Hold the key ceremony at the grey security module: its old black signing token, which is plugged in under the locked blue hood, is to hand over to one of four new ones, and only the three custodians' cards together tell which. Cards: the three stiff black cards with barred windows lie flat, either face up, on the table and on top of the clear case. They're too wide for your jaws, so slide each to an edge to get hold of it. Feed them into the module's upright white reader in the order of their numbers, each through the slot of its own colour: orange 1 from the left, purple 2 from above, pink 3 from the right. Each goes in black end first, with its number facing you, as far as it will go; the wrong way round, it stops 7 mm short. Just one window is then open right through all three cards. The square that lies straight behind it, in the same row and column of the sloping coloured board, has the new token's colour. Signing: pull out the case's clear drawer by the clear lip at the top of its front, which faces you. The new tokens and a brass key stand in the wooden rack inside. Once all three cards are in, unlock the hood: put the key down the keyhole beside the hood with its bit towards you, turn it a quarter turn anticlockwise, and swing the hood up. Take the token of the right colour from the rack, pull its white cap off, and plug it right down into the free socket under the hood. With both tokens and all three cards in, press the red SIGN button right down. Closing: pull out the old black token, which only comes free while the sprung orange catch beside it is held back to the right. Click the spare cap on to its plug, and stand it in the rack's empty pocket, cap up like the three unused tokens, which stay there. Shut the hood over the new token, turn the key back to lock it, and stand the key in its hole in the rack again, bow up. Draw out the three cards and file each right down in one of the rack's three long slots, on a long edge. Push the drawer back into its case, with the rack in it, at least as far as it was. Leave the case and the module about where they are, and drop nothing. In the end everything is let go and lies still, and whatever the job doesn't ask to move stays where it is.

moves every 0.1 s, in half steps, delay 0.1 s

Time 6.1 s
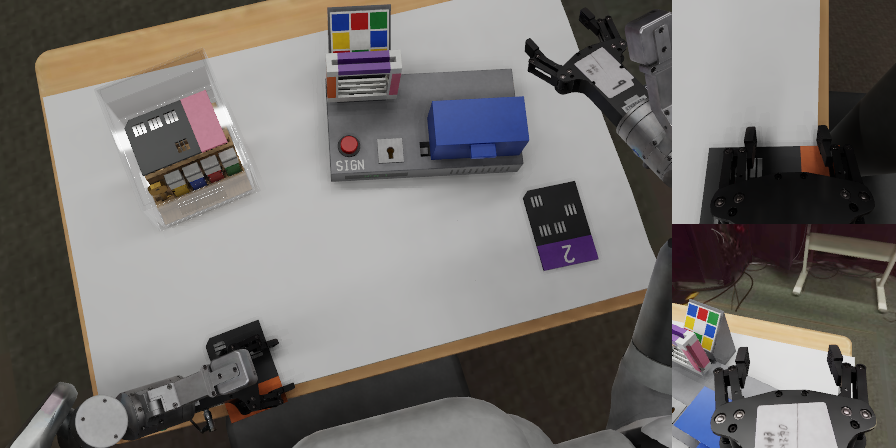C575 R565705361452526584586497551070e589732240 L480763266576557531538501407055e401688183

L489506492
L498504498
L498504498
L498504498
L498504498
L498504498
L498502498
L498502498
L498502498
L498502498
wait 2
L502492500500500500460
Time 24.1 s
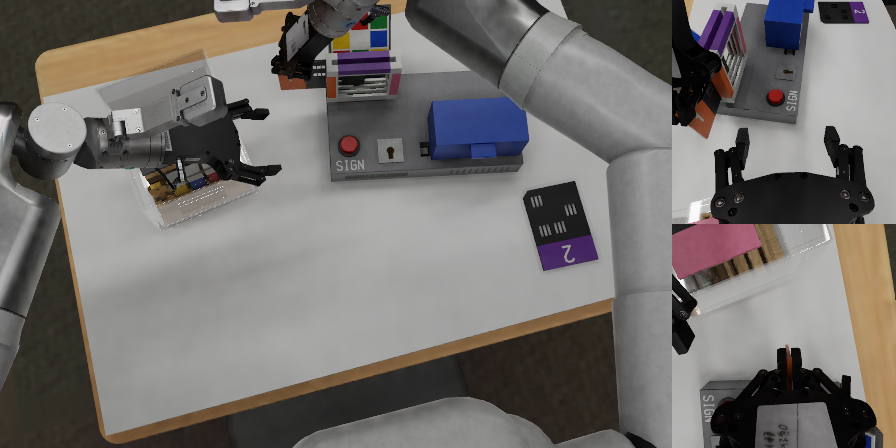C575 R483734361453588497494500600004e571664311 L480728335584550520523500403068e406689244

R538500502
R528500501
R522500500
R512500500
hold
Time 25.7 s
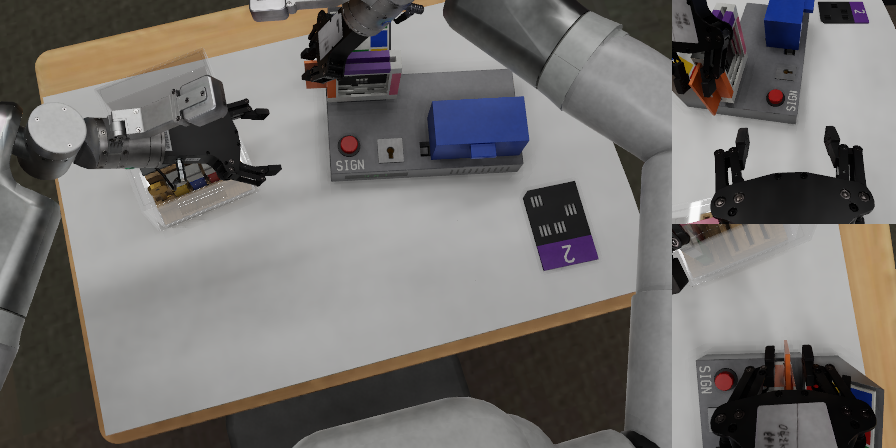C575 R490734362454589498494500600028e578664310 L480728335584550520523500403068e406689244

R494498497
R494498497
R494498497
R494484497
R494470497
R498444498
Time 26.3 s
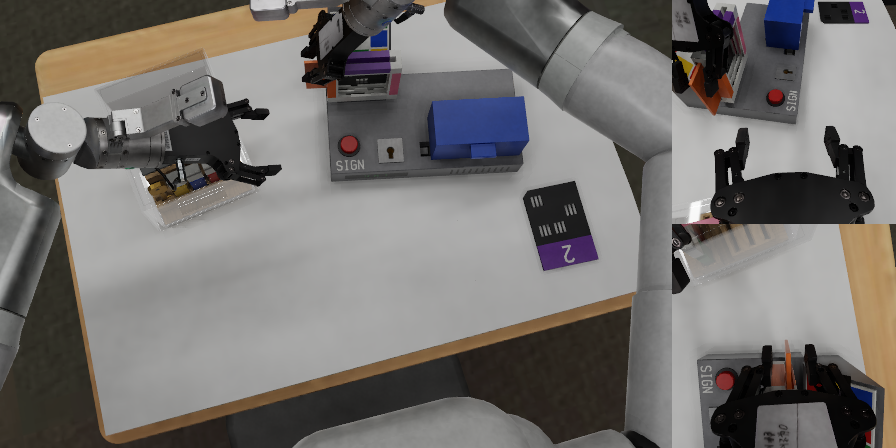C575 R491732362454589497494500600029e581662310 L480728335584550520523500403068e406689244

R503428496500502502500
R541426484504516503500
R576434472506528503500
R601446464505534505500
R606452461507534507500
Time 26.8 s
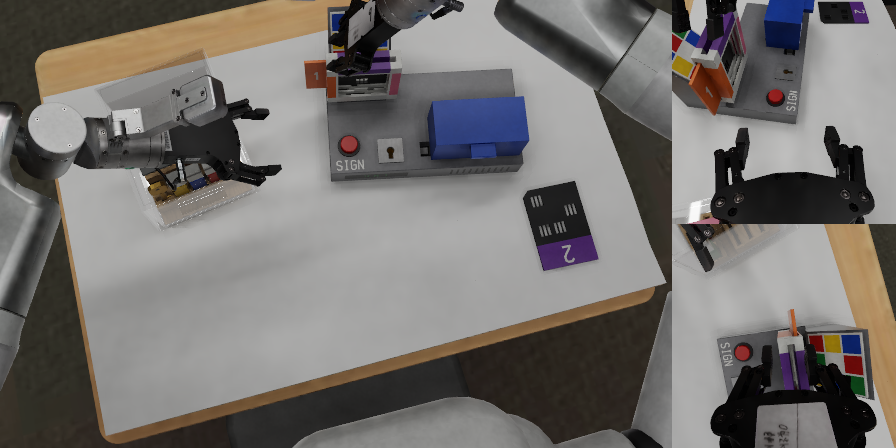C575 R504717358454588508513498599029e598659304 L480728335584550520523500403068e406689244

R612468460505534507500
R614478460505534509500
R614494462505534509500
R618504463505536509500
R618520463507538509500
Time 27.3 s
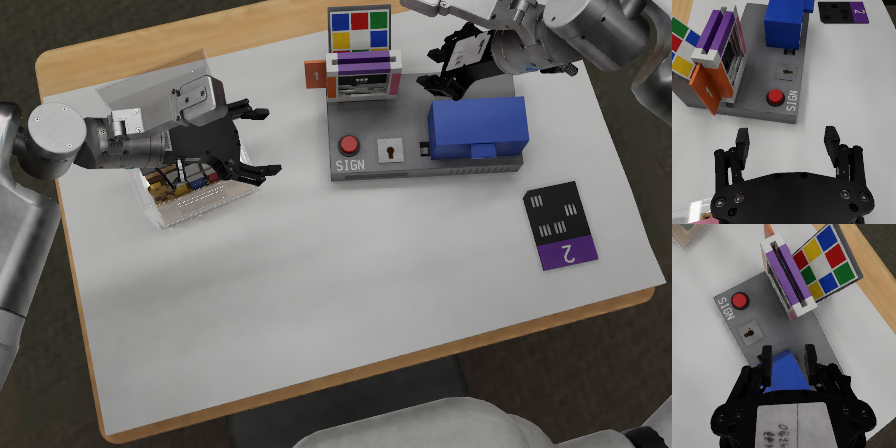C575 R534713349453584527545496589029e626663282 L480728335584550520523500403068e406689244

R615528466506540511500
R611544464506540511500
R609554465508540511500
R600572460506542511500
R591580462506544511500
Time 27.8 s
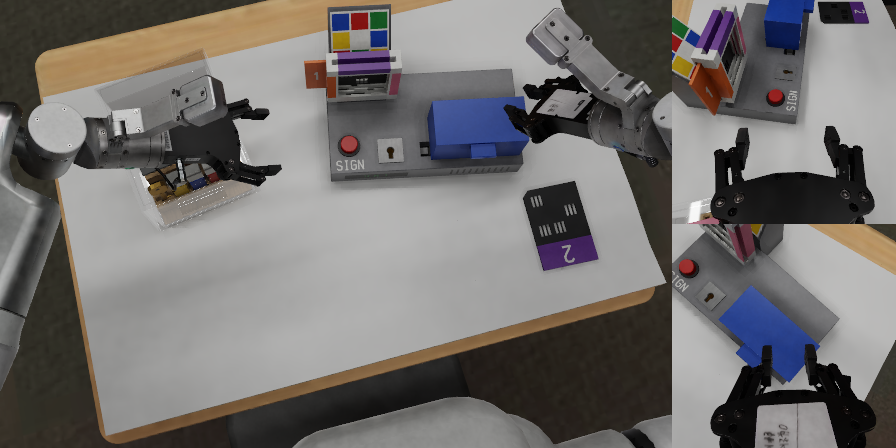C575 R562723343459575552575495566029e640660254 L480728335584550520523500403068e406689244

R573592461508542511500
R563602462512544512500
R543608460512542514500e496492524
R527612460512540514500e494520562
R508598465509530510500
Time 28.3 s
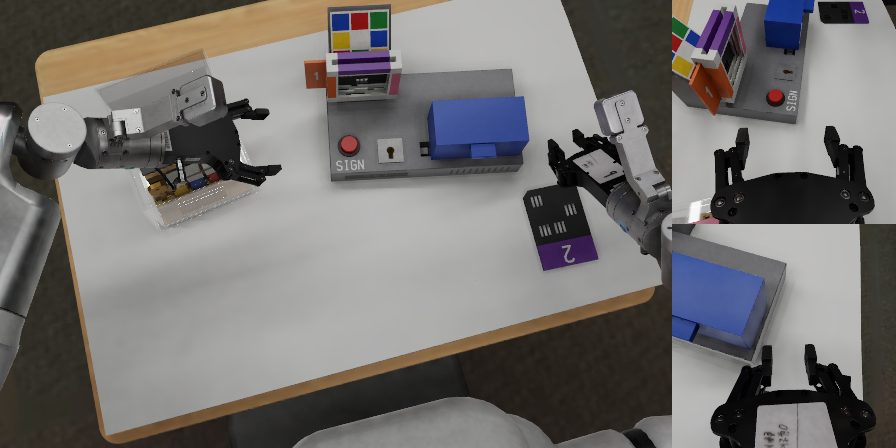C575 R578745338477560577595498531029e641656247 L480728335584550520523500403068e406689244

R495582469505522507500
R492540487504510503500
R491518490
R496502501
R496500501
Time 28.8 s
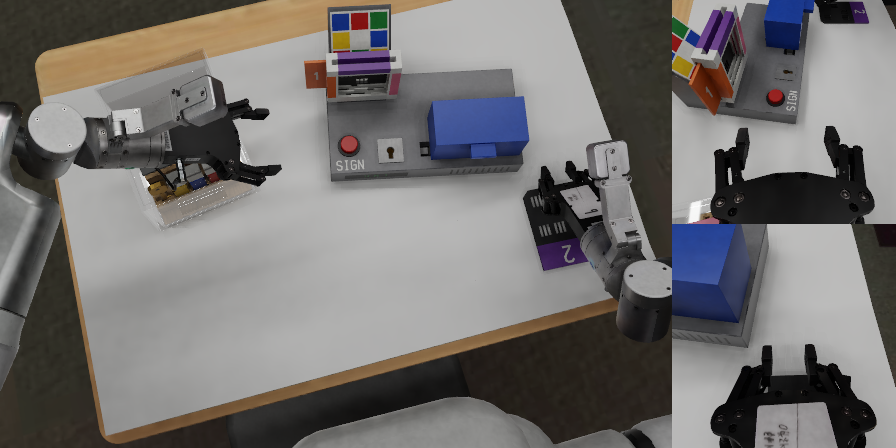C575 R578755334483558580598499522029e640662256 L480728335584550520523500403068e406689244

R496500501
hold
R496500501
R496500501
R496500501
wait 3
R502520502500500502525
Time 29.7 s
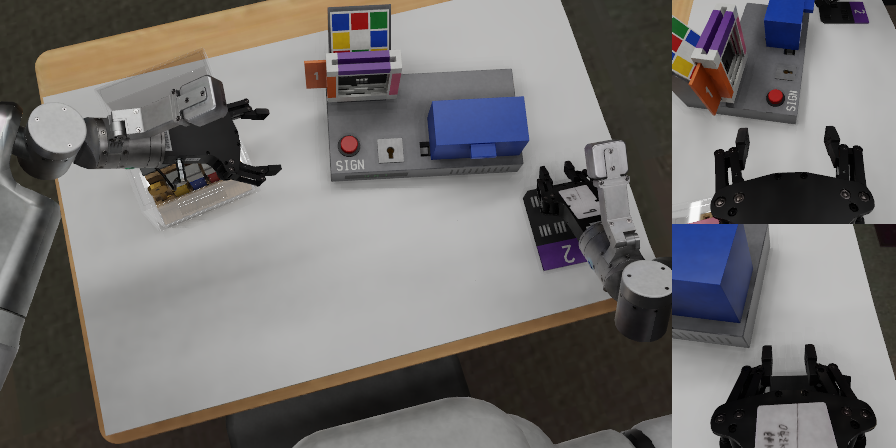C575 R577756334482557580598500522033e640664258 L480728335584550520523500403068e406689244

R502540502500500502525
R502538498500500500517
R498526498
R500514490
R501508480
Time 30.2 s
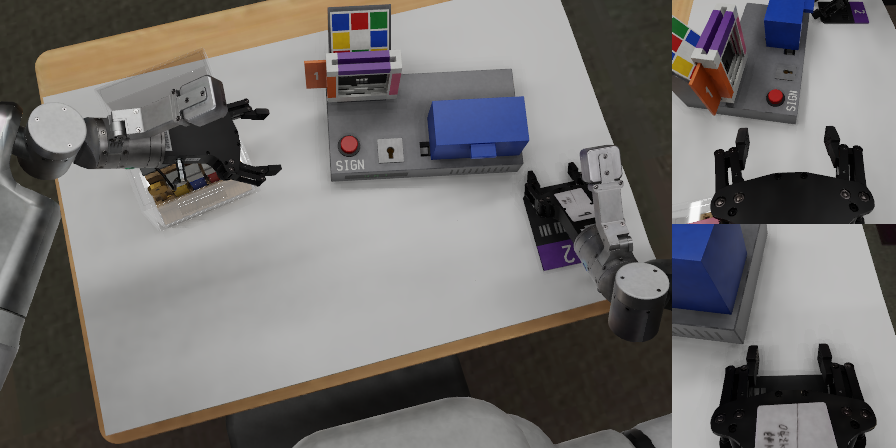C575 R577762334482557580598500522054e639665259 L480728335584550520523500403068e406689244

R500504464498484500500
R496502453498468500500
R505504444498464498500
R509504443498462498500
R516504442498464498500
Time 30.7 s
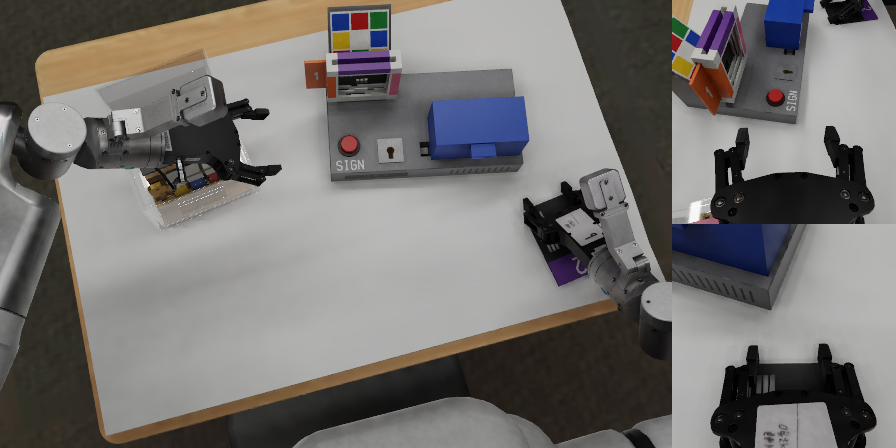C575 R575762323461557572588500548054e641660254 L480728335584550520523500403068e406689244

R521504445500464498500
R521504445498462498500
R527504448498464498500
R528504454500468498500
R527504460500470498500
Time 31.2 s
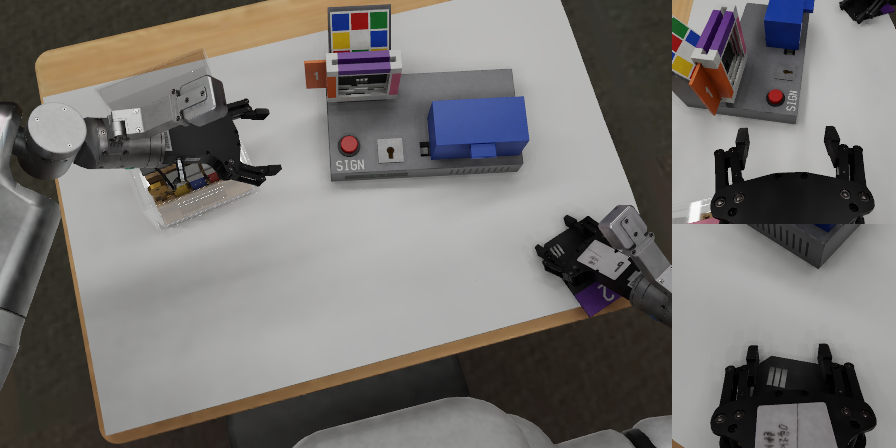C575 R578762310439557555567500574054e641653248 L480728335584550520523500403068e406689244

R518504477498482498500
R511502494
hold
hold
hold
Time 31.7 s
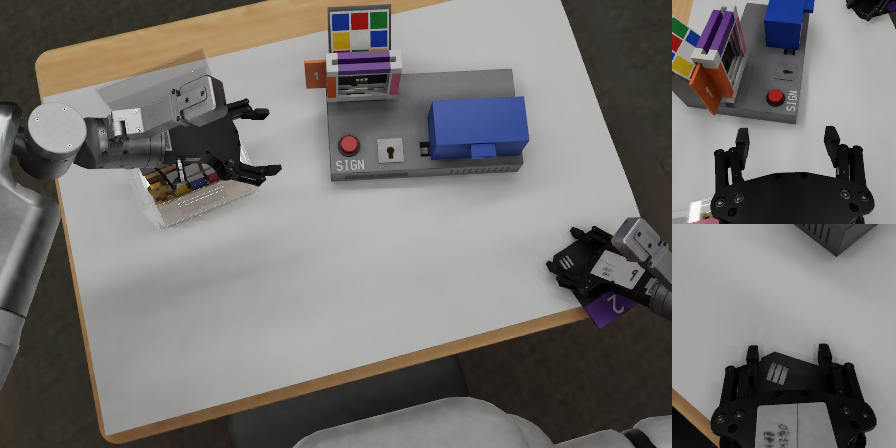C575 R580762307435558550561500579054e641652247 L480728335584550520523500403068e406689244

R497492504500500500462
R493484507500500500462
R482470497501512504472
R476460486503526509491
R462472461499544518500
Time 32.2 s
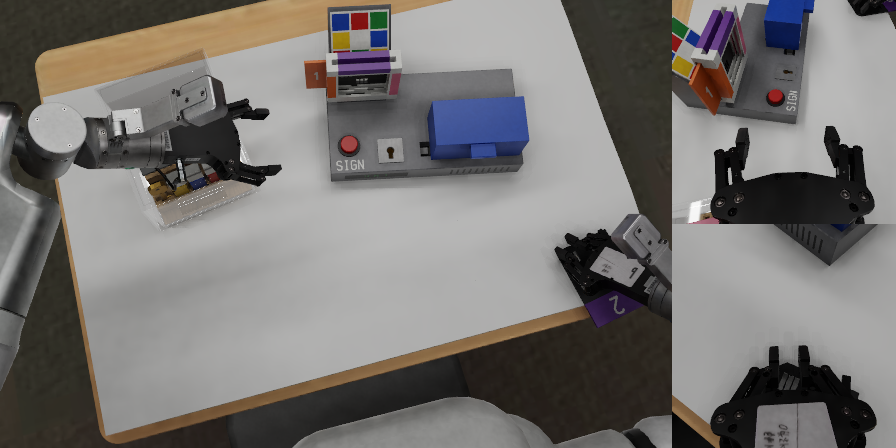C575 R578757307439556556568500573016e641652247 L480728335584550520523500403068e406689244

R454484448498560524500
R450494437493560531500
R453498440490554535500
R464502449492548533500
R467504456492544533500
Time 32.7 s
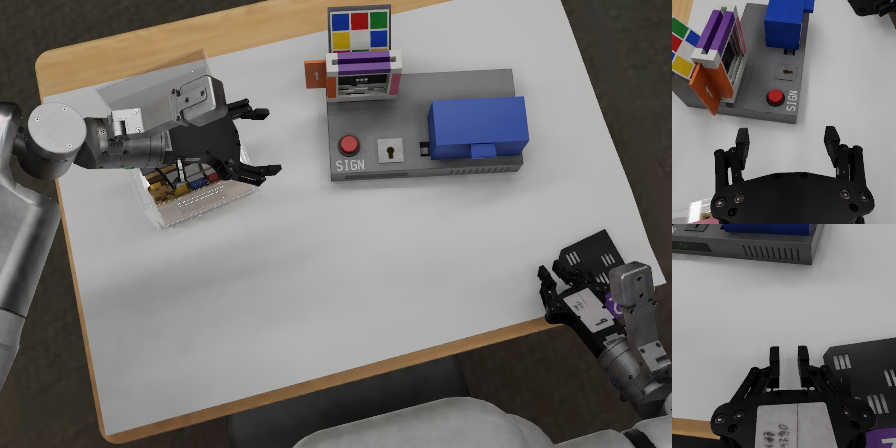C575 R571754297465545582594520529016e640662254 L480728335584550520523500403068e406689244

R474506463493536529500
R477506468494528525500
R484506475496526524500e494562475
R489506478496526522500e507550432
R500506474496534524500e509550406
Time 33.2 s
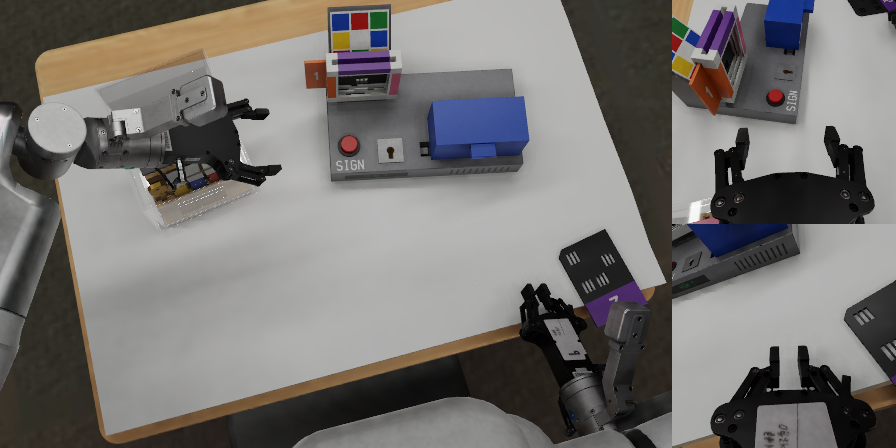C575 R566755291478541589591540504016e636681256 L480728335584550520523500403068e406689244

R505508470497538528500e503554393
R509510469499542530500e497554386
R513512468499542530500e492538343
R515512472499536528500
R524510476500534526500
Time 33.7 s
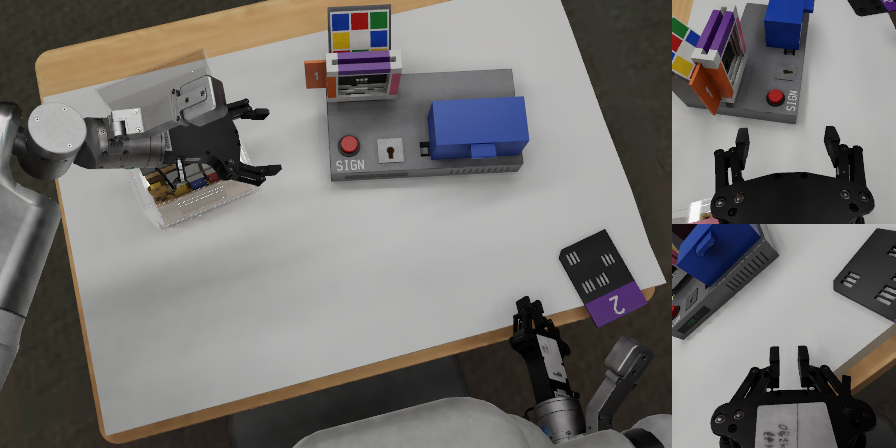C575 R565755286493536593576563481016e634691229 L480728335584550520523500403068e406689244

R531510475502536525500e445490329
R528510478506534525500e433492355
R528512480508530524500
R529510483510528524500
R529508486512526524500e449498439
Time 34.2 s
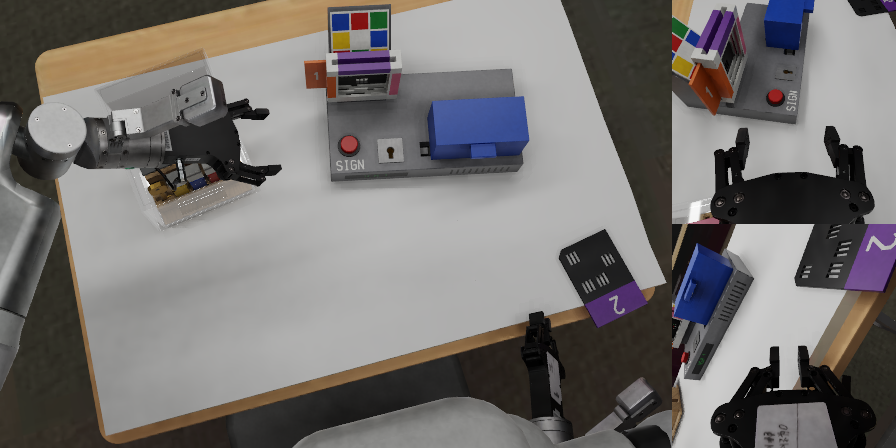C575 R570758281509531594551580468016e621690196 L480728335584550520523500403068e406689244

R531508487512524524500e448496445
R539512486518522527500
R547512485523522530500
R559516485529520533500e422496443
R567518485533516534500e430508458
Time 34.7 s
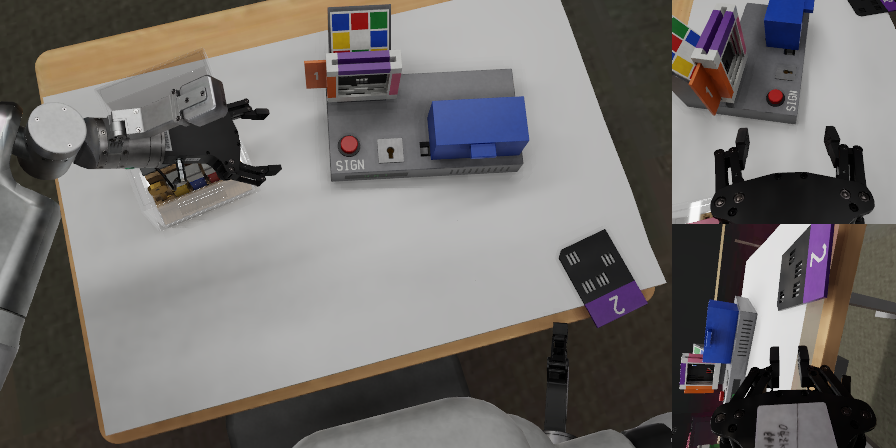C575 R579760279519517597520596479016e608690184 L480728335584550520523500403068e406689244

R575520486534510530500
R570518491534504526500
R549512520520502513500
R531508546508500503500e487526508
R516498553e485520504
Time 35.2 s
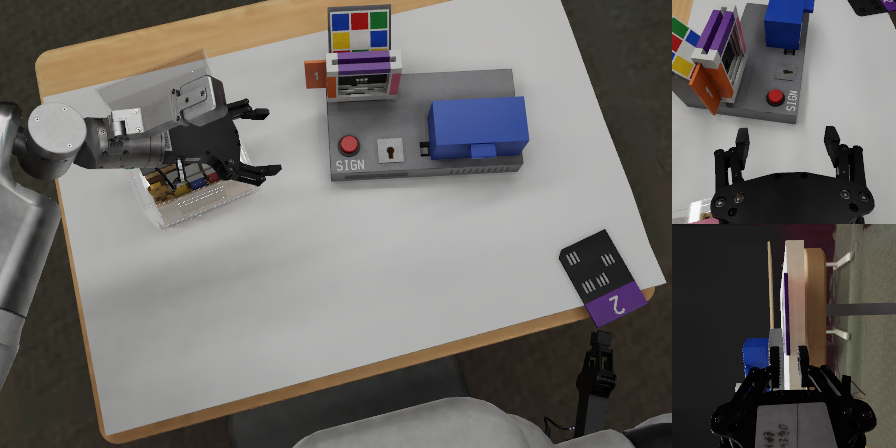C575 R592764281520500598500600500016e601695182 L480728335584550520523500403068e406689244

R515496545
R506496527
R502494512
R502498502
hold
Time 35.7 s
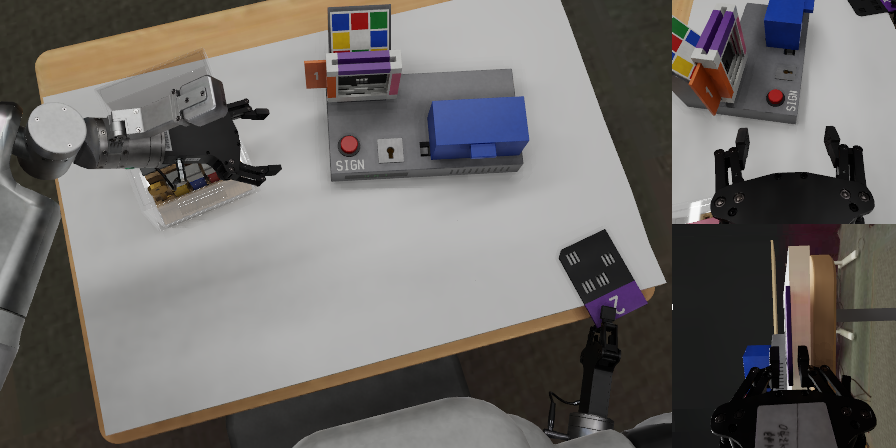C575 R594764286520499598500600501016e598698182 L480728335584550520523500403068e406689244

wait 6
R500498500500516500500
R500498500500530500500
R494500499499520504500
R494502501500506502500
R498502500
hold
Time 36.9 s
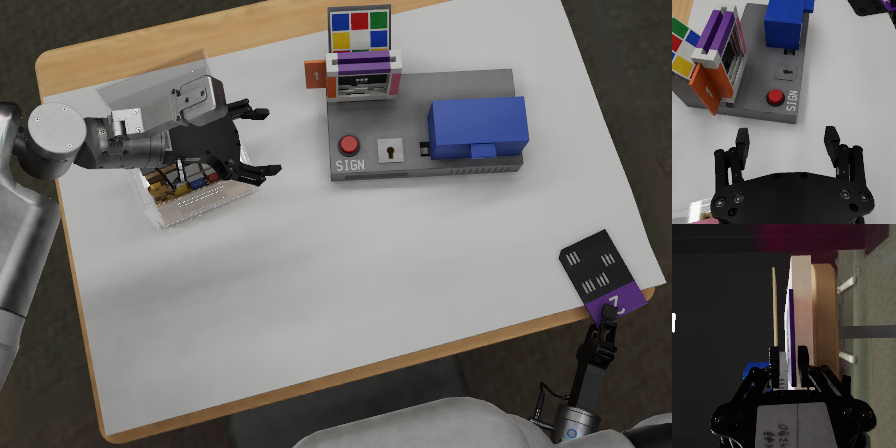C575 R594763286533499594501600501016e593700181 L480728335584550520523500403068e406689244

hold
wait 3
R500500498500500502483
R500500498500500502483
R500500500500500500492
hold
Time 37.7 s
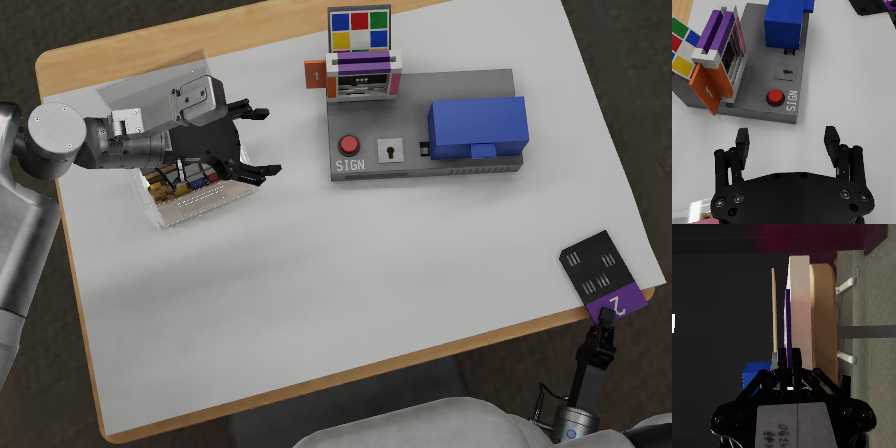C575 R594763286533500594500600500004e593699181 L480728335584550520523500403068e406689244

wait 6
R500486500
R500472500
R490446509502496500496
R479428519504492501496
R462408534508488501496
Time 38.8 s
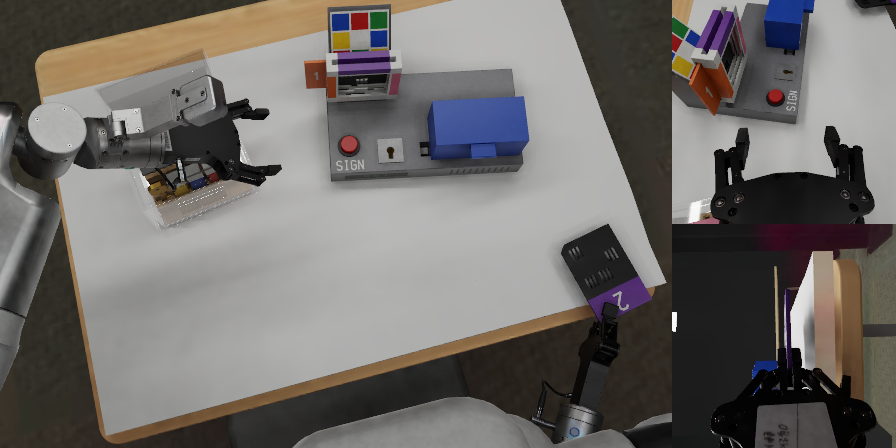C575 R591752289530498595501600502004e597695180 L480728335584550520523500403068e406689244

R452400547508484501496
R444398556511482498496
R440400557511480496496
R435406560513476492496
R433406564516474486496
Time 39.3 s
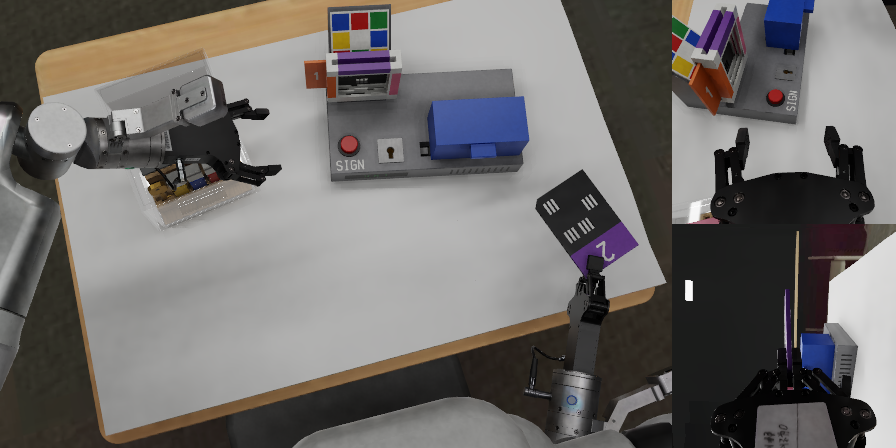C575 R578730302515490598504599510004e605693183 L480728335584550520523500403068e406689244

R430414567518472479496
R425416571519470473496e540536555
R421424574521470461496e540542567
R422428576524470451496
R422436578528470442496
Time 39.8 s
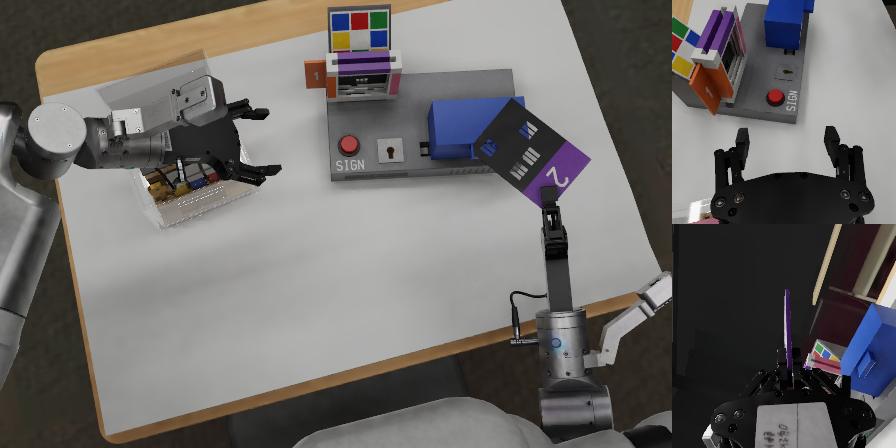C575 R559712319483476596529591528004e616700199 L480728335584550520523500403068e406689244

R421444576529468434496
R427458571528470432496
R434462566526472429496e544496601
R439470561524470429496e543480598
R446470558524470429496
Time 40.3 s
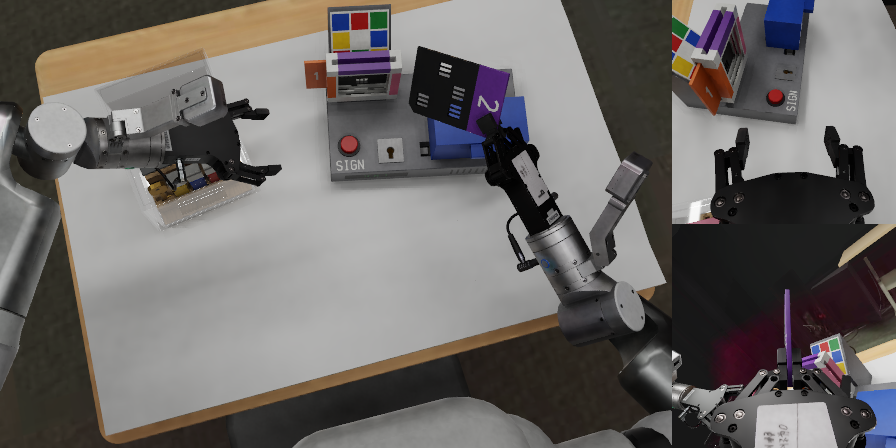C575 R539703336443480580563552558004e628700226 L480728335584550520523500403068e406689244

R450476557520468428496
R451474553518466430496
R455474549515464434496
R458476544512464439496e502450608
R465478541509464445496e482482596
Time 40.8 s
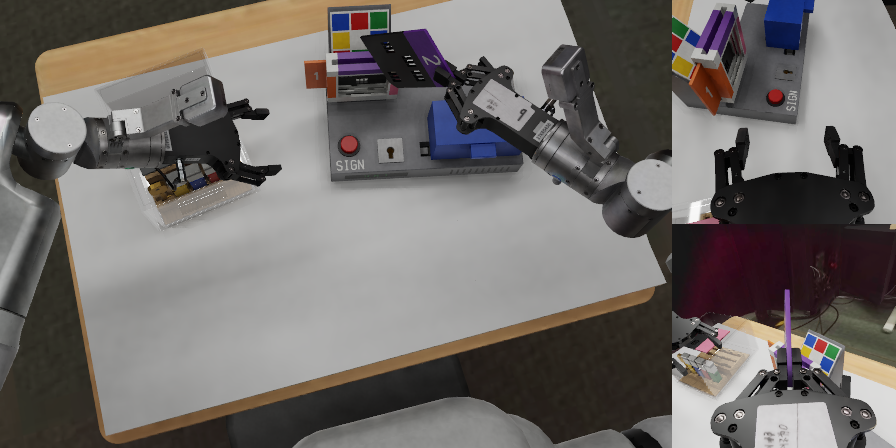C575 R526701348417520553554502584004e633689257 L480728335584550520523500403068e406689244

R467474541506464452496
R468470543503464456496
R465468541499462457496
R463466540492458460496
R463464540488456464496
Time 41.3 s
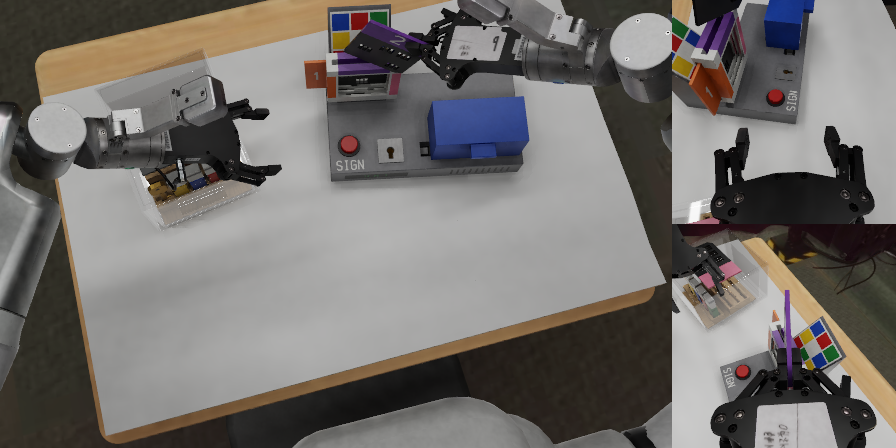C575 R519700355419554523521490597004e622686280 L480728335584550520523500403068e406689244

R465472539485460467496
R467478537483464471496
R480502525489478482496
R489520514497494493496
R501524504e504484501
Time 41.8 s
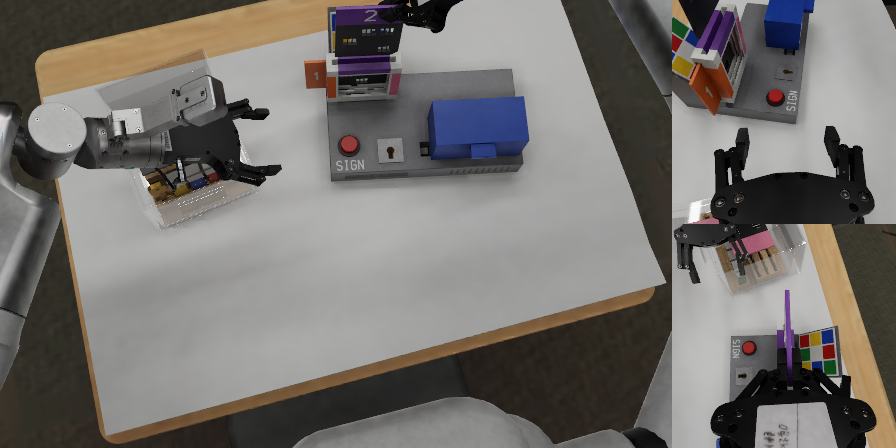C575 R513699361429570497494499600004e604674301 L480728335584550520523500403068e406689244

R500510500e506484501
R508500503
hold
hold
hold
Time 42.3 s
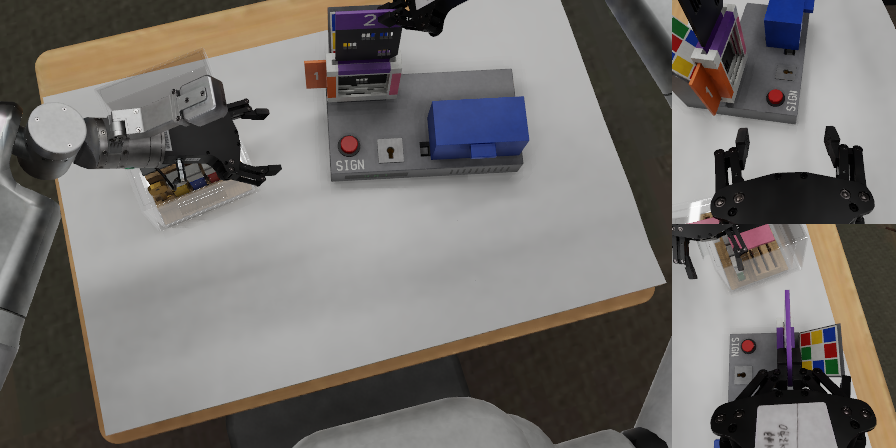C575 R513700361429571496494500600004e604673301 L480728335584550520523500403068e406689244

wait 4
R498502500
R494504499500500502496
R494504499
Re502490500
Re502488500
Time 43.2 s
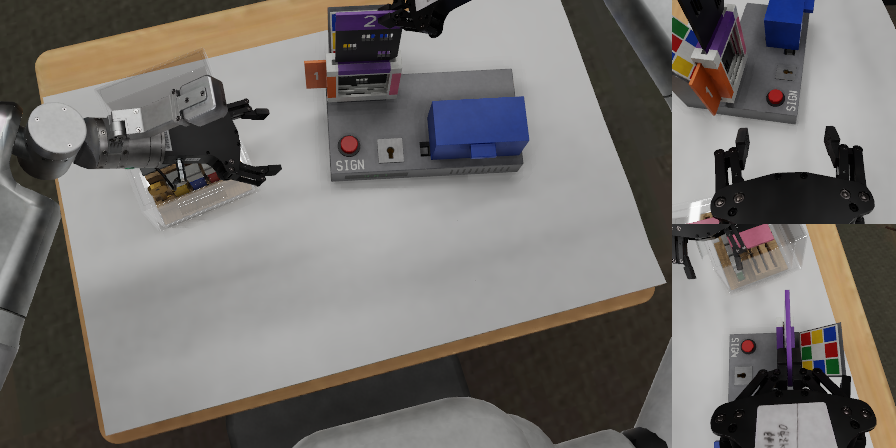C575 R512701361428570496494500600004e605673301 L480728335584550520523500403068e406689244

hold
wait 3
R500504500
R500510500
R500516500
R500516500e504488499
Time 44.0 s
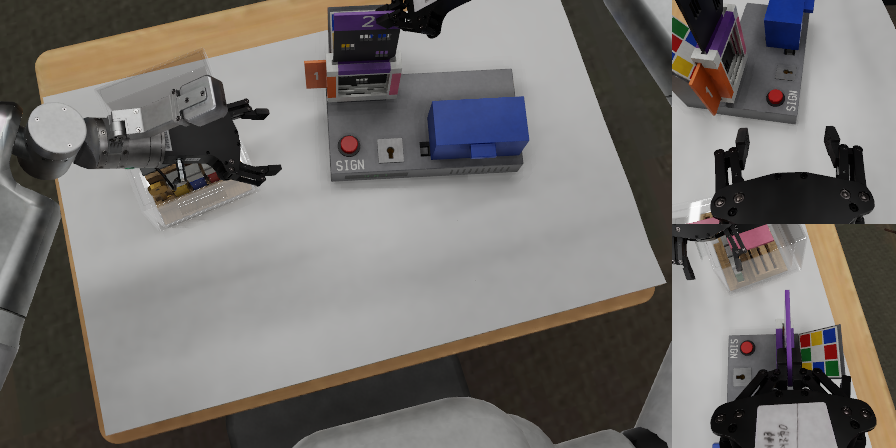C575 R512702362429570496494499600004e605672301 L480728335584550520523500403068e406689244

R500510500e504484501
R504506501
hold
hold
hold
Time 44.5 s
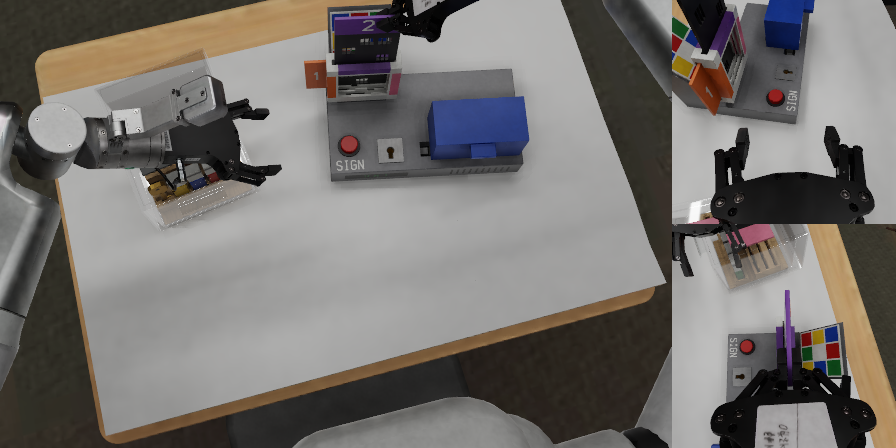C575 R513704361429570496494500600004e606671300 L480728335584550520523500403068e406689244

hold
R498514500
R496528499
R498548500
R500558500
R500564500
R502564500e500510498
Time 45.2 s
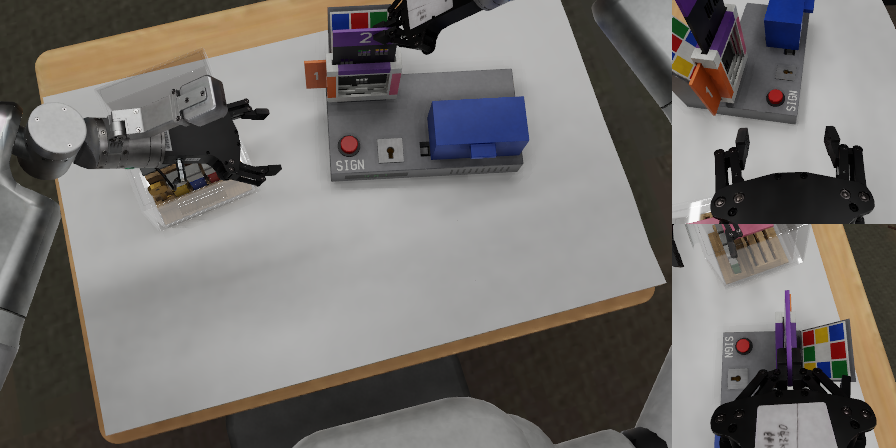C575 R512714361428570496494499600004e606674300 L480728335584550520523500403068e406689244

R502554500e500504500
R502542500
R502530500
R502528500
R500518500
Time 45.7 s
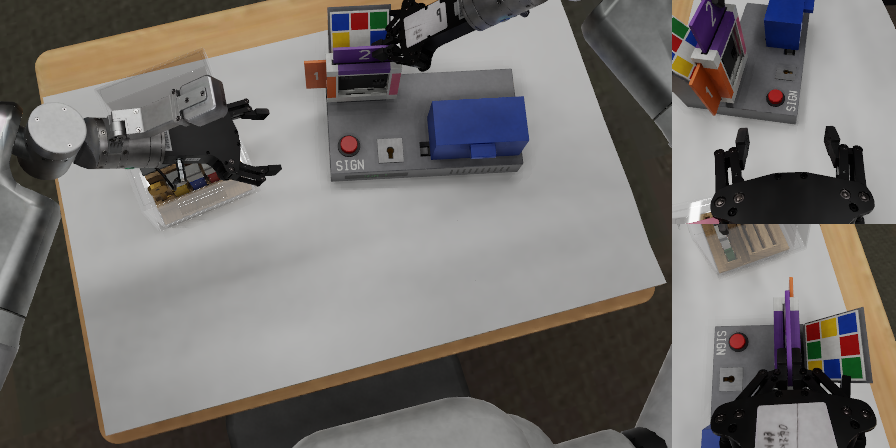C575 R512723361428570496494499600004e606676299 L480728335584550520523500403068e406689244

R500510500
hold
hold
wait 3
R500502500500500498514 L489500508495484507486
R500502500500500498512 L475502514490468513486
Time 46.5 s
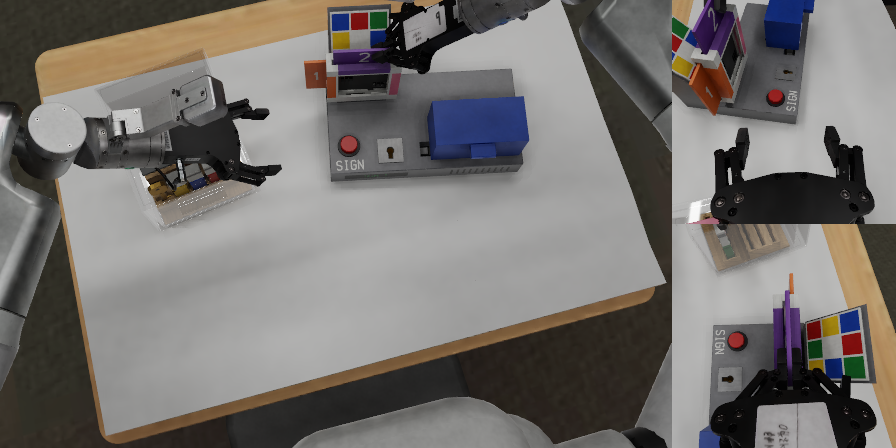C575 R512724362429570496494499600005e606676299 L479728336582553523528499404065e405689243

R508490499498500500510 L465498516487456516490
R518478501 L461502518485448518500
R530460503508500501500 L461500518488446514500
R536446500514498500500 L461500516490444513500
R515442484538494500500 L463502514492448511500
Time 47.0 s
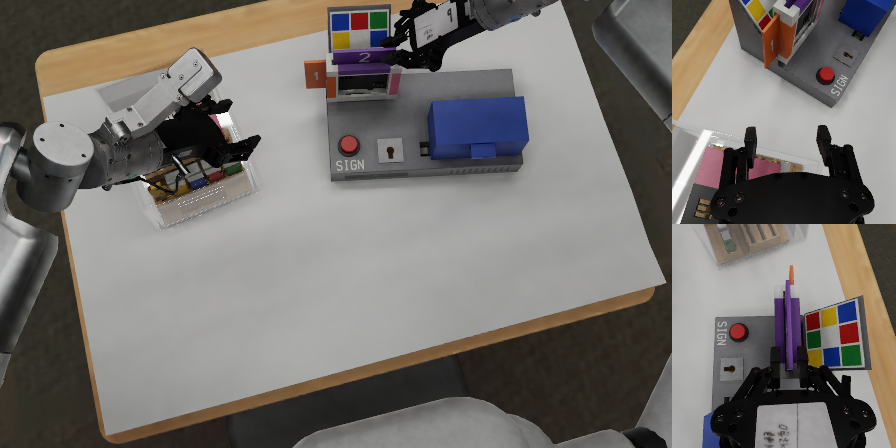C575 R518720361430571498494496600015e611675296 L468729342554567551571496429055e403690237

R491444470561490502500 L472500512495452507500
R465470431570486504500 L476500512497456504500
R454496411574486504500 L480502511498460502500
R443528389568486505500 L480502513500460502500
R440544387560490508500 L482502513502460502500e537546506
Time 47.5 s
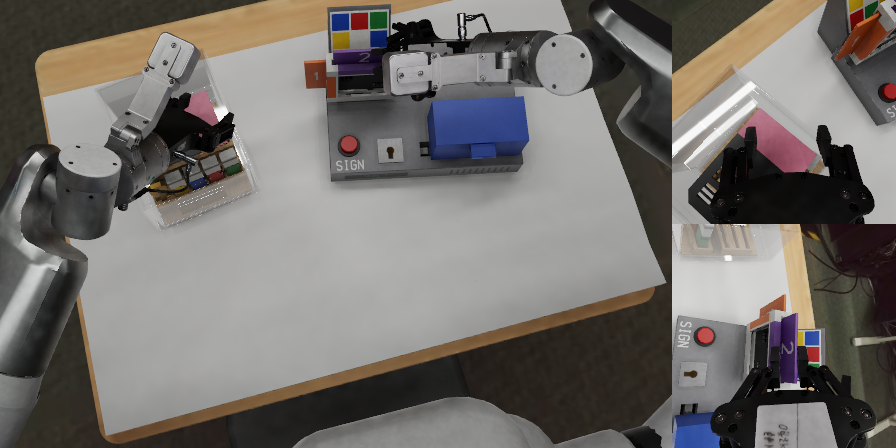C575 R508714347426554540489432572015e624677284 L458728347522571567595501468055e410703235

R436560384552492507500 L482502511504458501500e537540506
R437564388547494508500 L473502514506456501500
R433564388547494510500 L475504516508450499500
R433566388547494510500 L468504519512444500500
R435562392547494510500 L475506518515448496500e546528514
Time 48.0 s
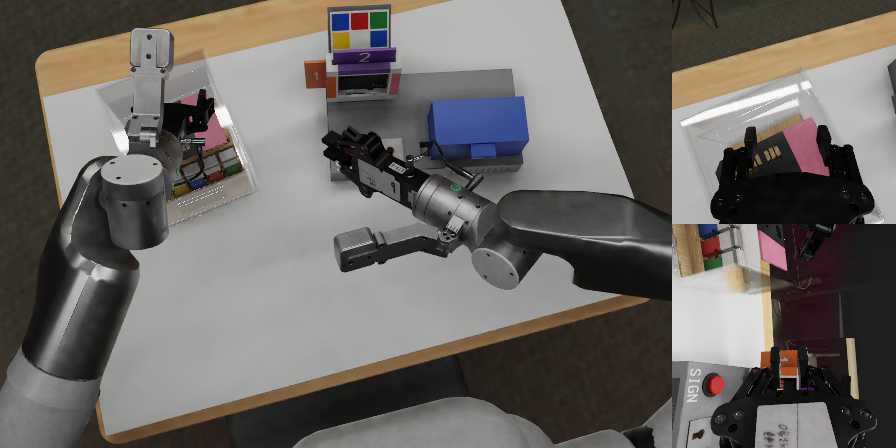C575 R494725326422525557493406532015e622688280 L449728351490565575599504510055e421713237

R439558401547496510500e437606490 L473508518514450498500e540520515
R454544423539498509500e446586483 L476506512512462502500
R469532444529500507500 L490506511510474500500
R486516475516500503500 L493508505504486499500
R495510493 L502508500e516510499
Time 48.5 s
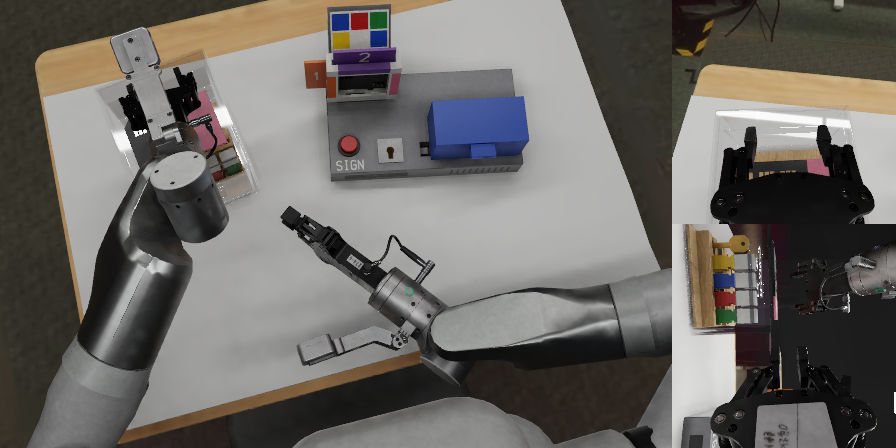C575 R484733309420500560500400500015e611705279 L443728355467557575592501540055e429718240

L502504498e513508496
L502504498
hold
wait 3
L502524498
L502544498
